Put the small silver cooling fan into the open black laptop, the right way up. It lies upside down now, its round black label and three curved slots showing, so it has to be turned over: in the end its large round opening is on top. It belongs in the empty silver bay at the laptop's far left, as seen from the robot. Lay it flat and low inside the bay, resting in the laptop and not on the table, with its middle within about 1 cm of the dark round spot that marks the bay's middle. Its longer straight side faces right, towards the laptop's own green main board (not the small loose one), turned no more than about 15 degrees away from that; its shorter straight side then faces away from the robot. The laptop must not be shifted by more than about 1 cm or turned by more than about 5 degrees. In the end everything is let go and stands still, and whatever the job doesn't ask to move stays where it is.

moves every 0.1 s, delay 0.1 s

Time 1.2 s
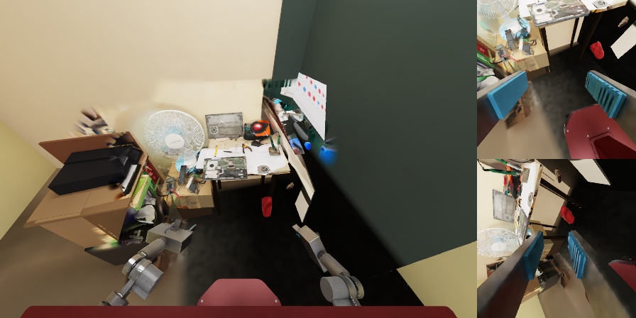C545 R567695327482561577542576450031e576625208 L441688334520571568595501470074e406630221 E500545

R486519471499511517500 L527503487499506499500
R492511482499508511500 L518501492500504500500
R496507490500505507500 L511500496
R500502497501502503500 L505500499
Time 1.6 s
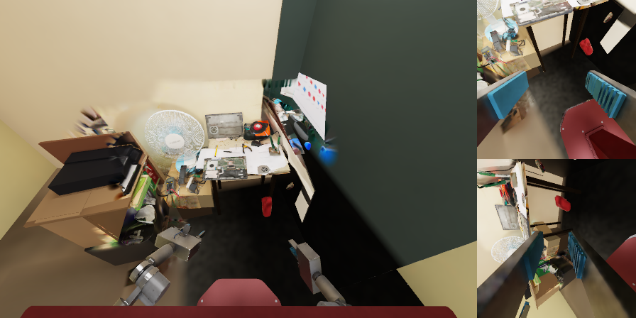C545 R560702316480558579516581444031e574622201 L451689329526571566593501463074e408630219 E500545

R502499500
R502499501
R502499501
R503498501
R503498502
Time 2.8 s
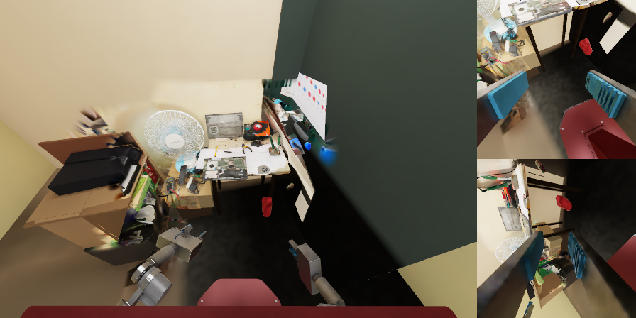C545 R560702315480557580514582445031e575622201 L452690328526571566593501463074e409630218 E500545

B519502500
B518502500
B518502500
B518503500
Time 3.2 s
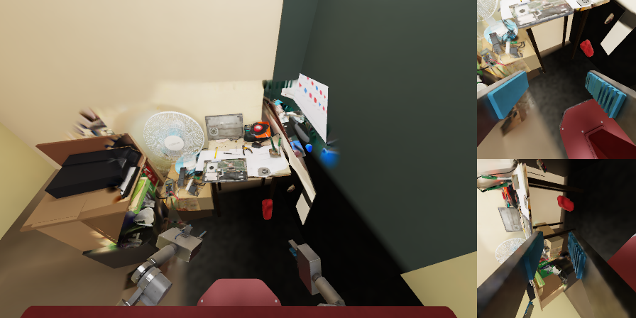C545 R560702315480557580514582445031e575622201 L452690328526571566593501463074e409630218 E500545

B518503500
B519503500
B519503500
B519502500
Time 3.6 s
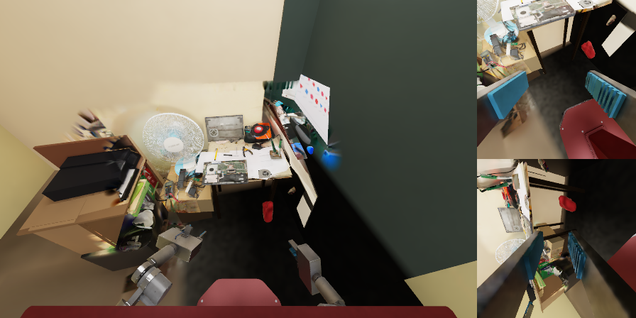C545 R560702315480557580514582445031e575622201 L452690328526571566593501463074e409630218 E500545

B519502500
B518502500
B518503500
B518503500
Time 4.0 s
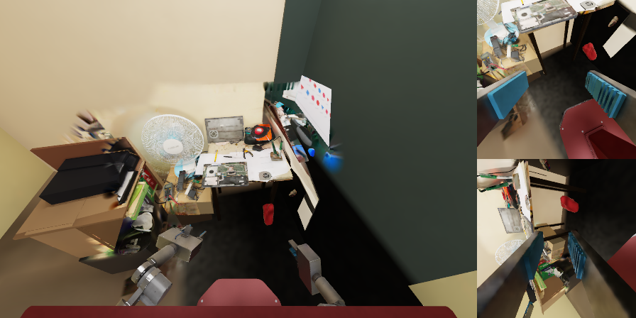C545 R560702315480557580514582445031e575622201 L452690328526571566593501463074e409630218 E500545

B518503500
B519503500
B519503500
B519503500
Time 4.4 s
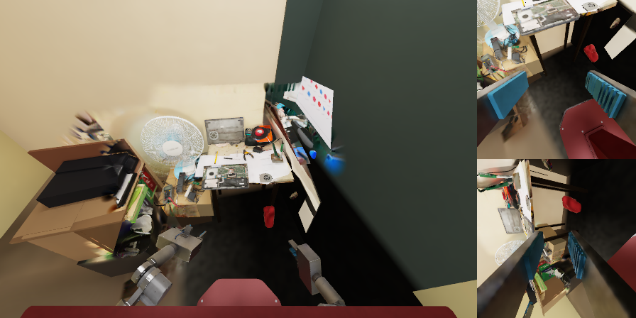C545 R560702315480557580514582445031e575622201 L452690328526571566593501463074e409630218 E500545

B518502500
B518502500
B518502500
B518503500
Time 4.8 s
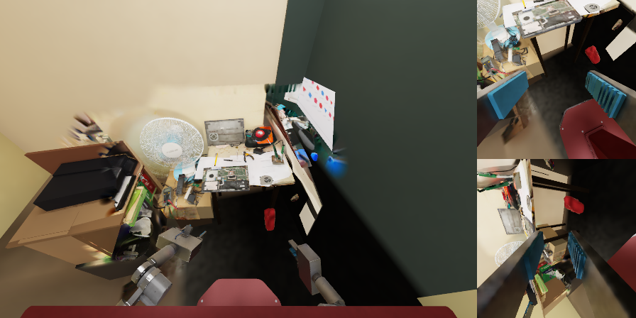C545 R560702315480557580514582445031e575622201 L452690328526571566593501463074e409630218 E500545

B519503500
B519503500
B519503500
B519502500
